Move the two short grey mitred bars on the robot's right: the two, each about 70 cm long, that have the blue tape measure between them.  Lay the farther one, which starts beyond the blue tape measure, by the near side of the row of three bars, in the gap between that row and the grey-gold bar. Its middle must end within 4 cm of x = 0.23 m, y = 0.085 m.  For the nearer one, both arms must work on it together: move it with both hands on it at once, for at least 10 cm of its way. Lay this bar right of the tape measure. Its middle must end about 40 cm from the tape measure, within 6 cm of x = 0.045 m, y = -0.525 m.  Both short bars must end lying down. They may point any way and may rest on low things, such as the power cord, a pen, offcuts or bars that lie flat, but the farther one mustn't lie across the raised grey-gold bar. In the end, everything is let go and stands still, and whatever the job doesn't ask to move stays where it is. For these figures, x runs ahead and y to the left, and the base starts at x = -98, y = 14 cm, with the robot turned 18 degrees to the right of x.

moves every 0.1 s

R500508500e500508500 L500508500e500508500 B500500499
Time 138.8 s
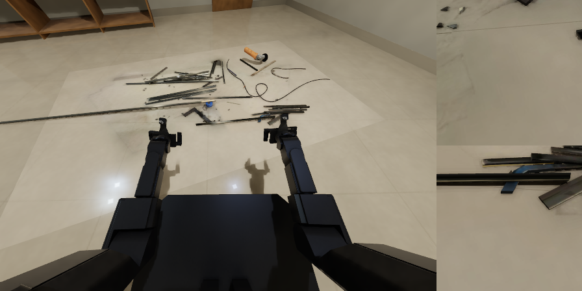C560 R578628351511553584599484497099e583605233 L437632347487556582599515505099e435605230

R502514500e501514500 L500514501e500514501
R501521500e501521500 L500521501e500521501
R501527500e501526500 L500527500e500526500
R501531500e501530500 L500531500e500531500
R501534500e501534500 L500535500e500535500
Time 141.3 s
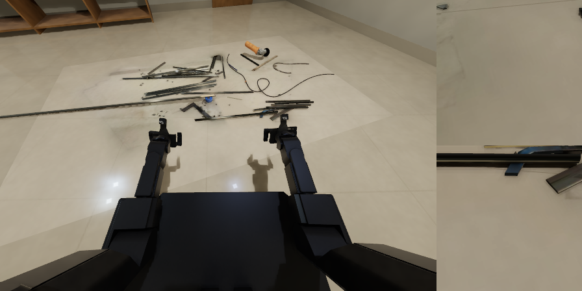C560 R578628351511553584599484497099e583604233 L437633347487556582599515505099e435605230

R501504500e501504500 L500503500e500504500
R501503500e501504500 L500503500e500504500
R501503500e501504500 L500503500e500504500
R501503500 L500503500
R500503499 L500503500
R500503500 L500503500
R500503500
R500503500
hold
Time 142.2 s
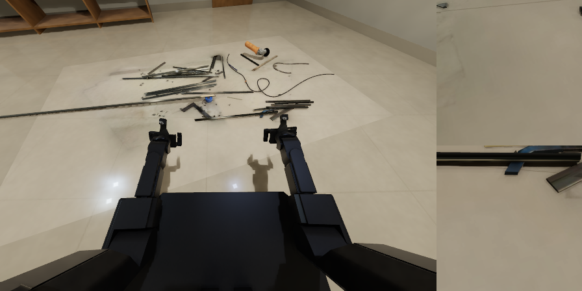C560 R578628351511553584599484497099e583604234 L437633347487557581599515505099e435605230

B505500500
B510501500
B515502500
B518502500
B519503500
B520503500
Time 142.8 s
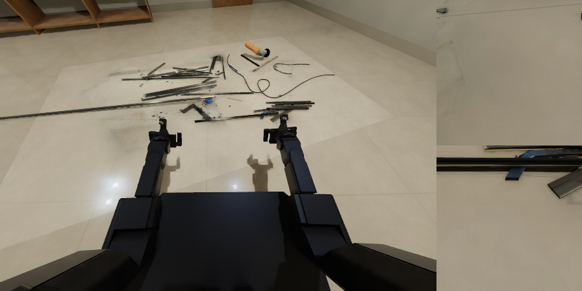C560 R578628351511553584599484497099e583604233 L437633347487557581599515505099e435605230

B520503500
B520503500
B520503500
B520503500
B520503500
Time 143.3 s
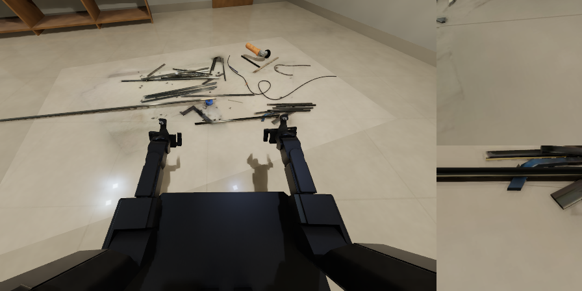C560 R578628351511553584599484497099e583604233 L437633347487557581599515505099e435605230

B520503500
B520503500
B520503500
B520503500
B520503500
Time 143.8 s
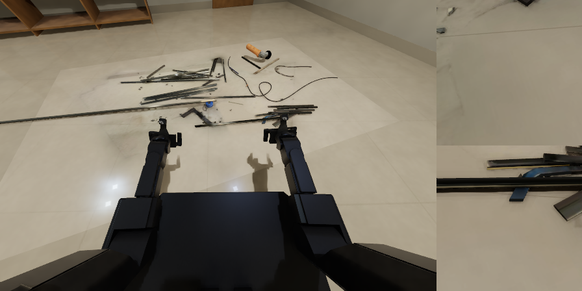C560 R578628351511553584599484497099e583604233 L437633347487557581599515505099e435605230

B520503500
B520503500
B520503500
B519503500
B519503500
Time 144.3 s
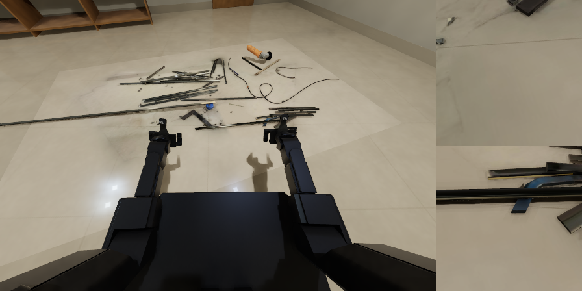C560 R578628351511553584599484497099e583604233 L437633347487557581599515505099e435605230

B519503501
B520503501
B520503500
B520503500
B520503500
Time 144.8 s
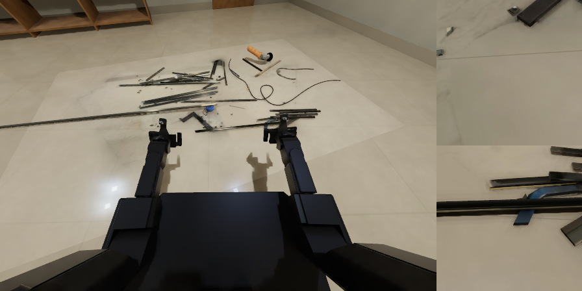C560 R578628351511553584599484497099e583604233 L437633347487557581599515505099e435605230

B520503500
B520503500
B520503500
B520503500
B520503500
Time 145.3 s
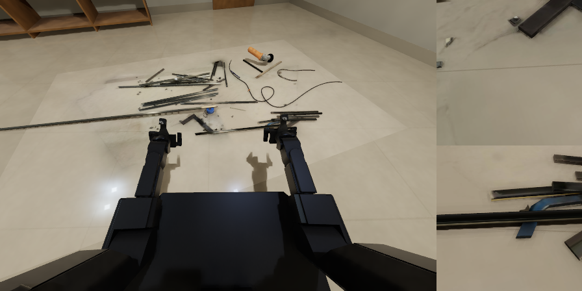C560 R578628351511553584599484497099e583604233 L437633347487557581599515505099e435605230

B520503500
B520503500
B520503500
B520503500
B520503500
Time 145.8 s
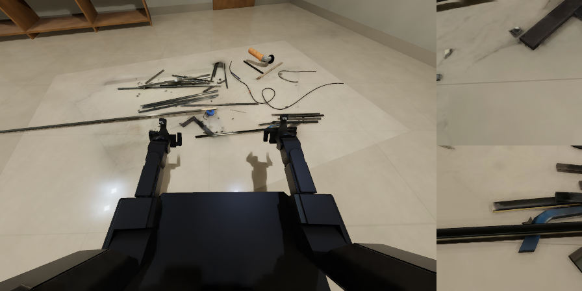C560 R578628351511553584599484497099e583604233 L437633347487557581599515505099e435605230

B520503500
B520503500
B520503500
B520503500
B519503500
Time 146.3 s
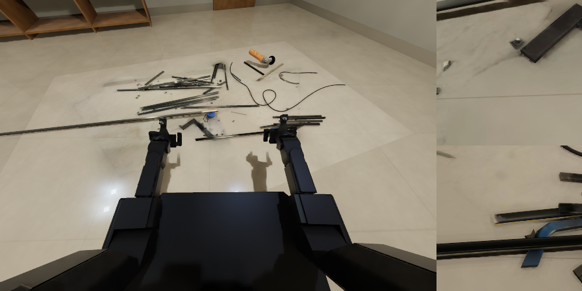C560 R578628351511553584599484497099e583604233 L437633347487557581599515505099e435605230

B519503500
B519503500
B520503500
B520504500
B520504500
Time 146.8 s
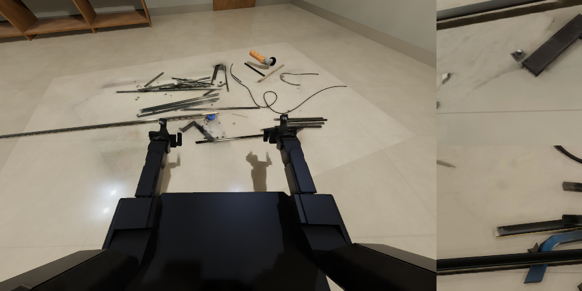C560 R578628351511553584599484497099e583604233 L437633347487557581599515505099e435605230

B520503500
B520503500
B520503500
B520503500
B520503500
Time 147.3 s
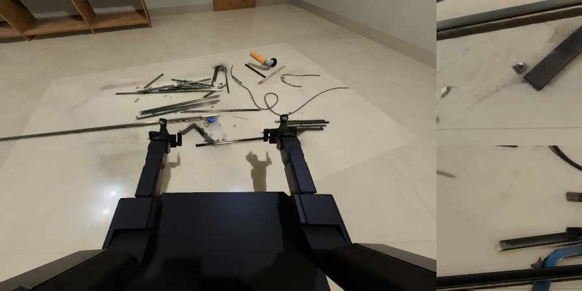C560 R578628351511553584599484497099e583604233 L437633347487557581599515505099e435605230

B520503500
B520503500
B520503500
B520503500
B520503500
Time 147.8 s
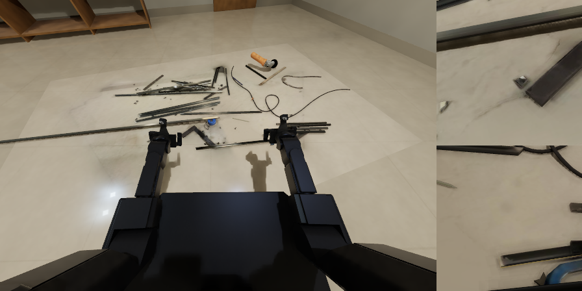C560 R578628351511553584599484497099e583604233 L437633347487557581599515505099e435605230

B520503500
B520503500
B520503500
B520503500
B520503500
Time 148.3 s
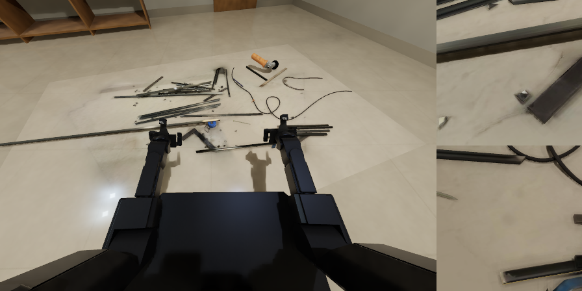C560 R578628351511553584599484497099e583604233 L437633347487557581599515505099e435605230

B520503500
B520503500
B520503500
B520503500
B519503500
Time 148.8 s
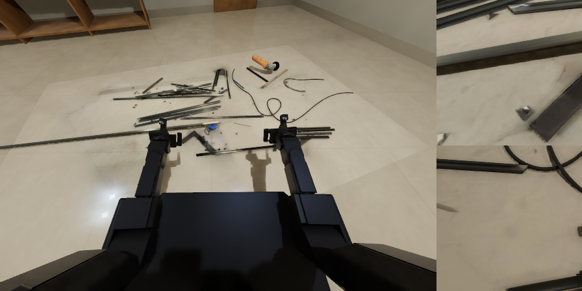C560 R578628351511553584599484497099e583604233 L437633347487557581599515505099e435605230

B519503500
B519503500
B520503500
B520503500
B520503500
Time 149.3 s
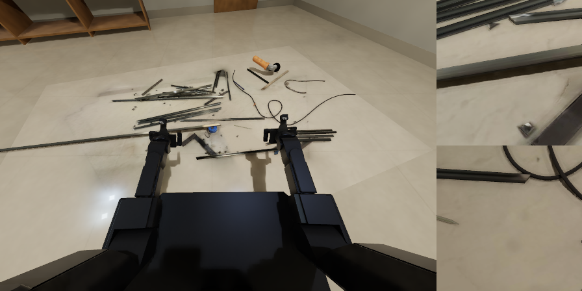C560 R578628351511553584599484497099e583604233 L437633347487557581599515505099e435605230

B520504500
B520504500
B520503500
B520503500
B520503500
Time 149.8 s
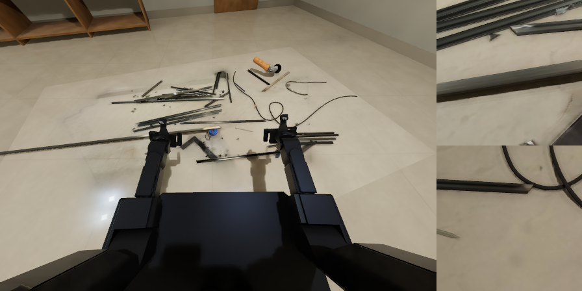C560 R578628351511553584599484497099e583604233 L437633347487557581599515505099e435605230

B520503500
B520503500
B520503500
B520503500
B520503500
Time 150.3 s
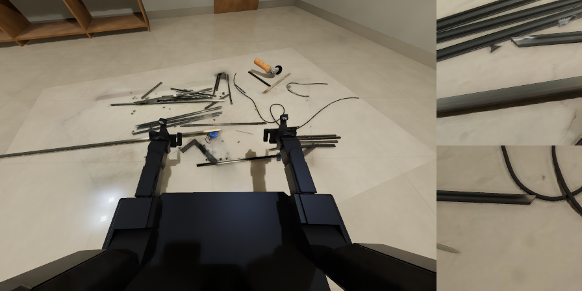C560 R578628351511553584599484497099e583604233 L437633347487557581599515505099e435605230

B520503500
B520503500
B520503500
B520503500
B520503500
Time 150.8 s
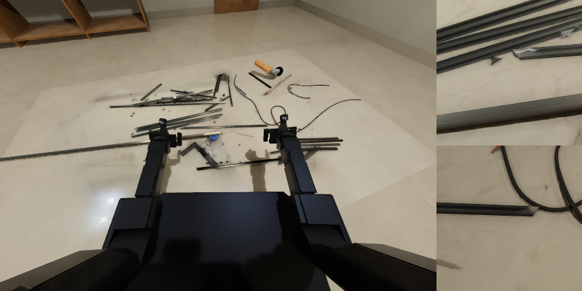C560 R578628351511553584599484497099e583604233 L437633347487557581599515505099e435605230

B515503500
B510502500
B505501500
hold
hold
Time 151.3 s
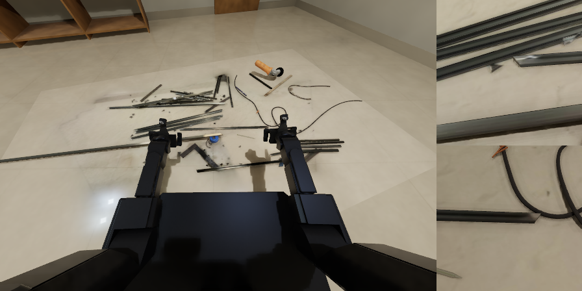C560 R578628351511553584599484497099e583604234 L437633347487557581599515505099e435605230

hold
R497506497495495496500 L506505497495504503500
R493511495490490493500 L511510494491509506500
R495511496490488490493 L513509495491511507493
R501509497490488489493 L506508496491511509493
R501511496489488489493 L500506497491511510493
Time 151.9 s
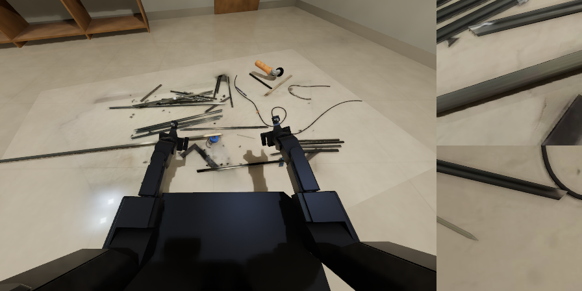C560 R573634349503566575595475518091e588602236 L449639343497569573597519486091e435605232

R499512496490487489500 L494507497490511511500
R499513495489487489495 L488508496490510513495
R501513495489488489500 L488509496491510513500
R501512496490488489495 L491510495490511511495
R501513496489488489500 L489511495490511512500
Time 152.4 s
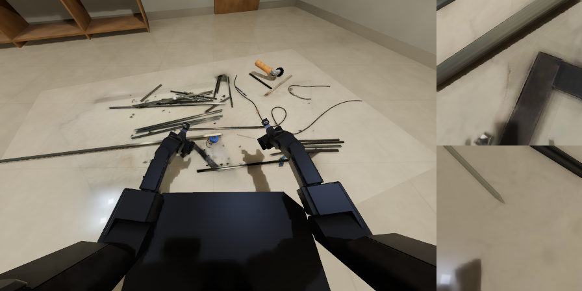C560 R568640346499579561583467545083e594599242 L456644340501581559589526463084e432603237

R501514495489488489495 L488510496490510512495
R501514495490488489500 L488511494490510512500
R501515493489487489495 L490513494491511511494
R501516492489487490500 L488514492490511511500
R501517493490487491494 L487516491490511511494
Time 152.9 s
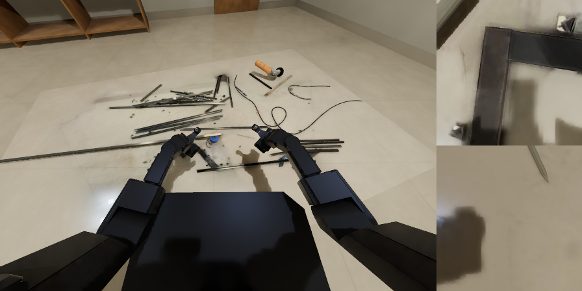C560 R564646343499589545563466569075e597595251 L464650336502590543575527440075e431601244

R501518492490487491500 L488516492491511511500
R501521489489486492494 L489518489490511510494
R501521488490486492500 L491520487490512509500
R502524487491486493494 L494522485491512507494
R500526485491485495500 L497523483492512506500
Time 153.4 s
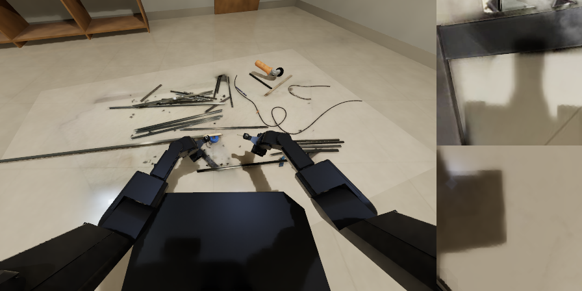C560 R557656337497595530538474589065e597592259 L471658330502596528556522420065e431599251

R501527483490484494493 L499524481491513505493
R501527484491484494500 L502525481491513505495
R500526485491485495494 L504524483492513505494
R498526483491485495500 L508524482492513504500
R501517490494491497500 L504516489495508503500
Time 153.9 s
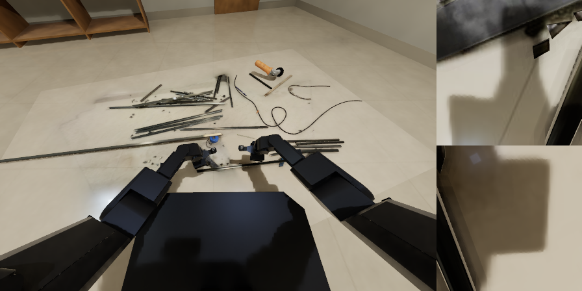C560 R555667330497599515511486598055e596588267 L476669320502599513536512407056e432598255

R496516490495492498495 L508513490495507502495
R493516490495490498495 L514513490495509501495
R493517489494490497500 L516514490495509501500
R496511494496494498500 L510509493497505501500
R499509495497495498500 L506508495498504501495
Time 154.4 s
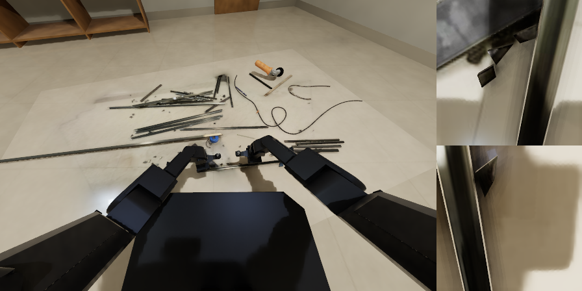C560 R552673326497600507497493600050e592587272 L481674316502600506525506403050e435597259

R500509494497494498500 L505508495497505501495
R498510493497495498500 L507508494497505501500
R497508495498496498500 L508506496498504501500
R498508496498496498500 L507505496498504501500
R499507496498496498500 L506505497498503501500
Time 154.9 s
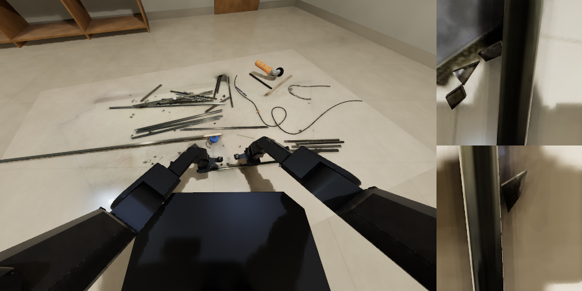C560 R550676324499600503490497599050e590586275 L484677313501600501518501402046e437597261

R499507496498496498500 L506505497499503501500
R499507496498496499500 L505506497499504501500
R500505497498497499500 L504504497499503500500
R502503499 L502502500
R502502500
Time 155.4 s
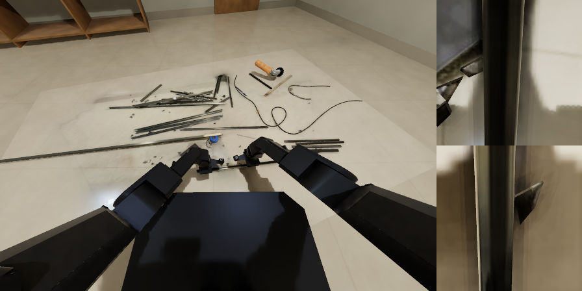C560 R550677323499600500486500599050e588585277 L485678312500600500515500401046e438597262

R501502500
R501502499
R501502499
hold
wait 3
R500506498501501500500 L499505501500501500491
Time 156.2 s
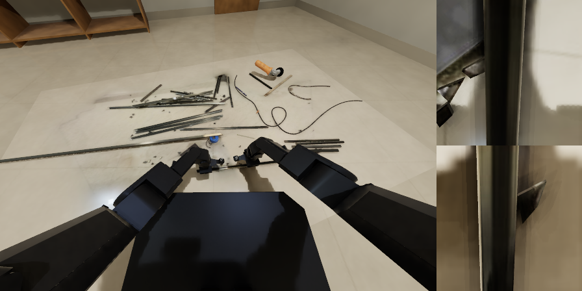C560 R550678323500600501485499599050e588585277 L485678312501600500514500401044e438597262

R500510495501502500500 L497510502500502500491
R500513490 L495511502
R500512489498502500500 L495508501
R500514488 L498507499
R500514489 L499508499
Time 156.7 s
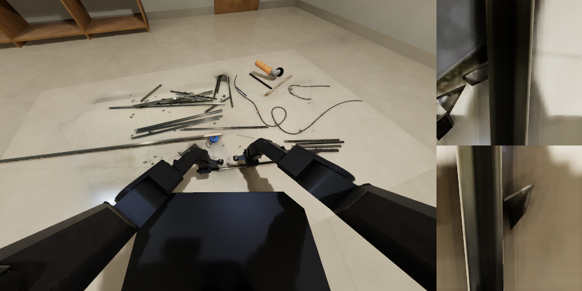C560 R550680323500600502488498599050e587586277 L484682313501600500513500401037e439596265

R501515489 L500509499
R502512491 L499507500
R501511492 L499506500
R501510494 L499506501
R500507494 L499504500
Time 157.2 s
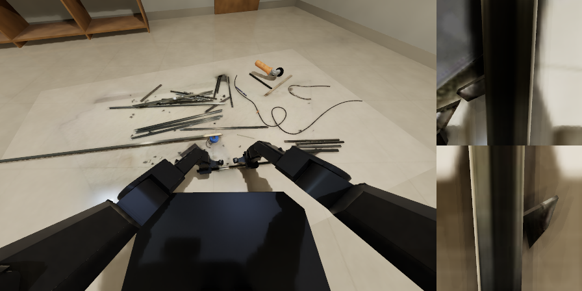C560 R550684322500600501488499599050e585586277 L484685313501600500513500401037e440595266

R500505495 L499502499
R500504496
R500504496
R500504496
R500503496
R500503496
R499502498 L499502499
R499502498
R500502498
R500502498
R500502498
R500502498
R500502498
R500502499
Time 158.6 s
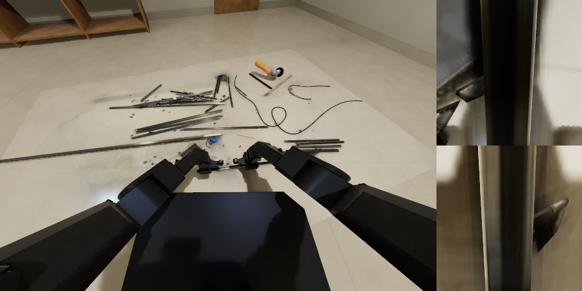C560 R550684321500600501488499599050e585586277 L484685313500600500513500401037e441595266

hold
hold
hold
R500501501500500500460 L499501501500501500464
R500501500500500500460 L499501500500501500464
R500501500500500500465 L499501499500500501479
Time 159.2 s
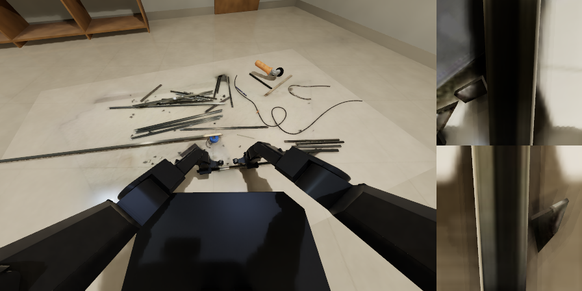C560 R550684321500600501488499599015e585586277 L484685313500600500512500401015e441595266

R500501500500500500485 L499501500500500501486
R500501501500500500486 L500501501500500500486
R500501501500500500486 L500501500500500500486
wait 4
R500485500 L500485500
R500470500 L500470500
R500462503503500502490 L500461505502499498490
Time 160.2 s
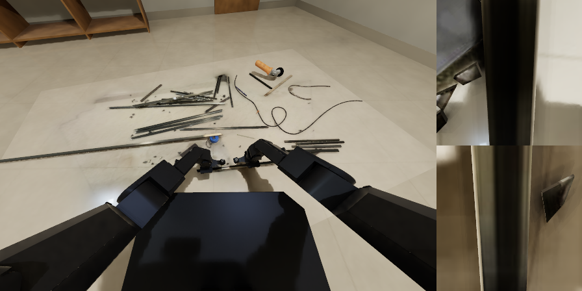C560 R552678320504600498488502599015e588587275 L486678312497600498511498401015e440596264

R495460504503500504490 L497459506503499497490
R493475503503499504490 L493475507503499497490
R493490504503499504490 L492490507503499498490
R493498499501499503490 L491499502
R493498499 L491500502
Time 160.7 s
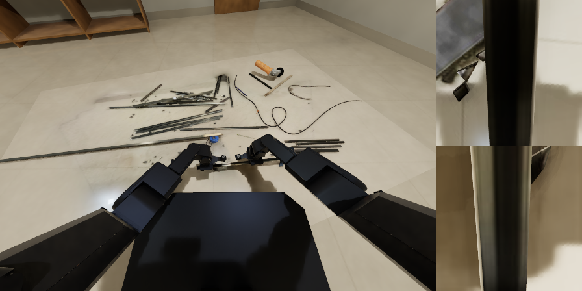C560 R552670321503600500488500599015e593587272 L487669313498600500512500401015e438597261

R493498499 L492500502
R493498499 L491500501
R494498499 L492501501
R496499499 L494501501
R498500499 L496501501
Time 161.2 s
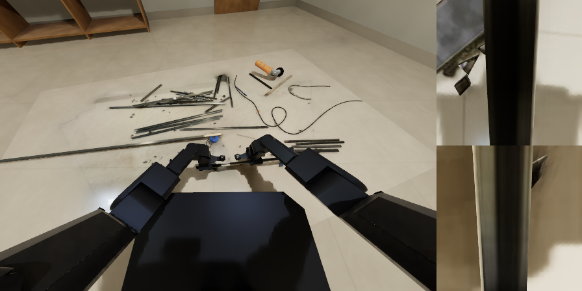C560 R551669321502600501488499599015e593587271 L485669313499600501512501401015e436597260

R498501499 L497501501
L497502501
L497502501
L498502500
L498502500
L498502500
L498502500
L498502500
L498501500
L499501500
L499501500
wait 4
B506501499
B511500497
B515500495
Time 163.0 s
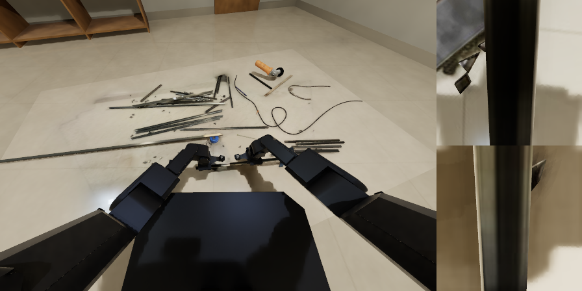C560 R551669321501600501488499599015e593587271 L485669313499600500512500401015e436597260

B519500495
B520499494
B520499493
B520499494
B520499493
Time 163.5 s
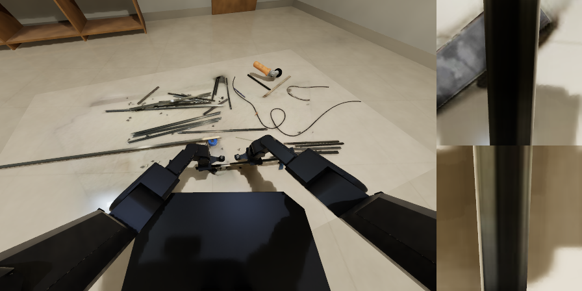C560 R551669320501600501488499599015e593587271 L485669312499600500512500401015e436597260

B519498493
B519498494
B519498494
B520498494
B520498494
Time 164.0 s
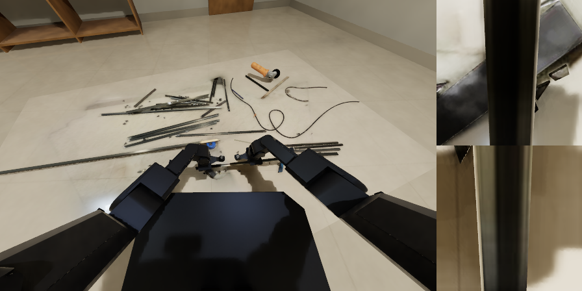C560 R551669320501600501488499599015e593587271 L485669312499600500512500401015e436597260

B520498493
B520498493
B520499493
B520499493
B520499493
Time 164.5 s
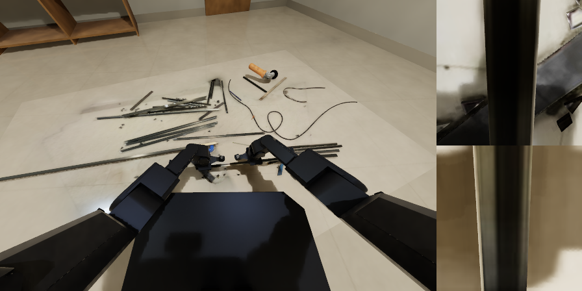C560 R551669320501600501488499599015e593587271 L485669312499600500512500401015e436597260

B520498494
B520498494
B520498494
B520498494
B519498493
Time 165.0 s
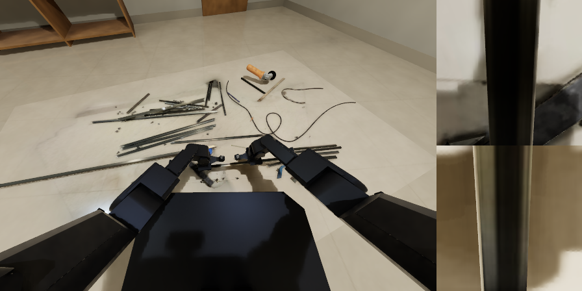C560 R551669320501600501488499599015e593587271 L485669312499600500512500401015e436597260

B519498493
B519498493
B520498493
B520499494
B520499494
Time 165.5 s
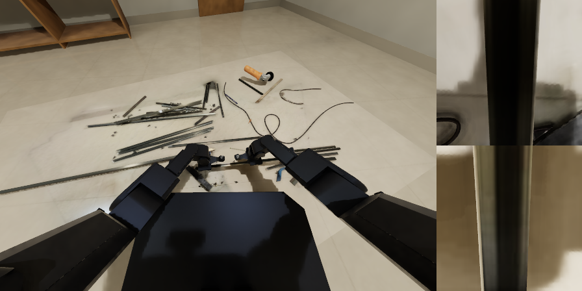C560 R550669320501600501488499599015e593587271 L485669312499600500512500401015e436597260

B520499494
B520498494
B520498493
B520498493
B520498493
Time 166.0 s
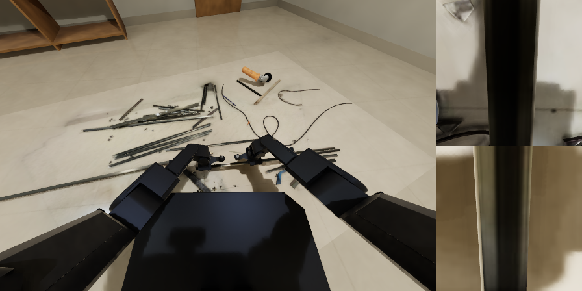C560 R550669320501600501488499599015e593587271 L485669312499600500512500401015e436597260

B520498494
B520498494
B520498494
B519498494
B519498493
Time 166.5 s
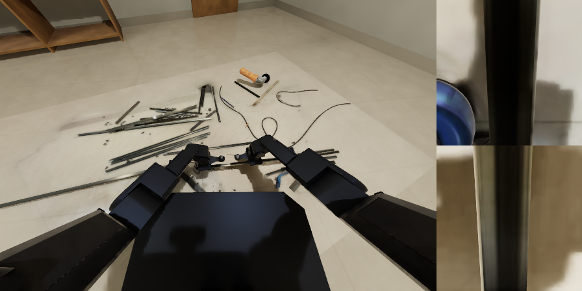C560 R550669320501600501488499599015e593587271 L485669312499600500512500401015e436597260

B519499493
B520499493
B520499493
B520498494
B520498494
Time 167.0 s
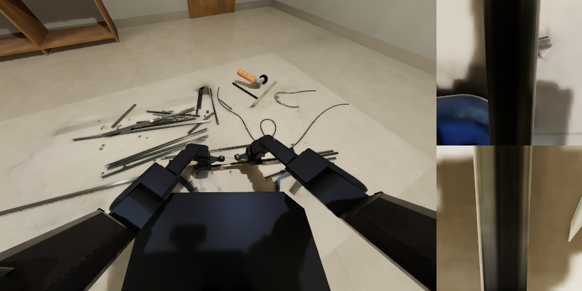C560 R550669320501600501488499599015e593587271 L485669312499600500512500401015e436597260

B520498494
B520498494
B520498493
B520498493
B520499493
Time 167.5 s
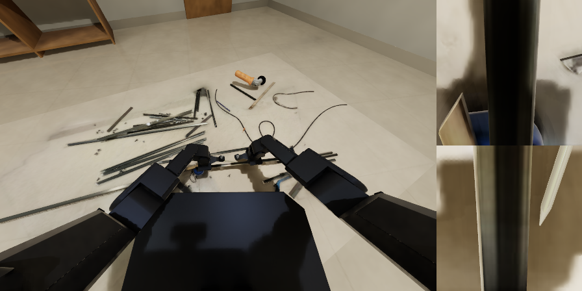C560 R550669320501600501488499599015e593587271 L485669312499600500512500401015e436597260

B520499494
B520499494
B520498494
B520498493
B515498495
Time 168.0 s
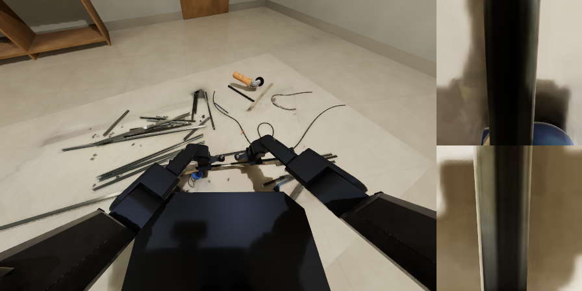C560 R550669320501600501488499599015e593587271 L485669312499600500512500401015e436597259

B510499497
B505499498
hold
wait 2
L500501501500500500532
L500502501500500500532
